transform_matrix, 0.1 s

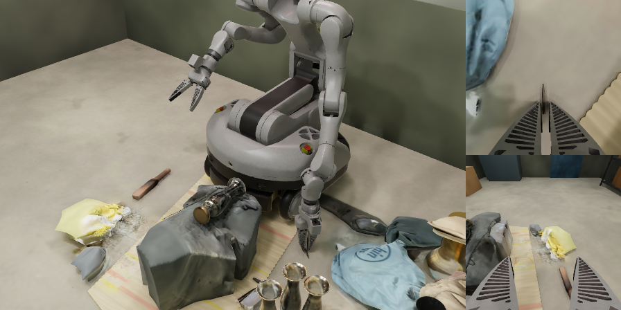R 354 -277 476, 80 -1 -61, -2 -100 0, 119. L 311 380 24, 2 3 -100, 79 -62 0, 13. Camera 1588 1107 1470, -62 -55 -56, -66 75 0
right matrix: 0.606 -0.017 0.795 0.354 -0.011 -1.000 -0.014 -0.277 0.795 0.000 -0.606 0.476; gripper: 0.119
left matrix: 0.618 0.785 0.024 0.311 0.785 -0.619 0.028 0.380 0.037 0.002 -0.999 0.024; gripper: 0.013

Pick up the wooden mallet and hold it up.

left matrix: 0.619 0.785 0.025 0.310 0.784 -0.620 0.036 0.383 0.043 -0.003 -0.999 0.022; gripper: 0.014
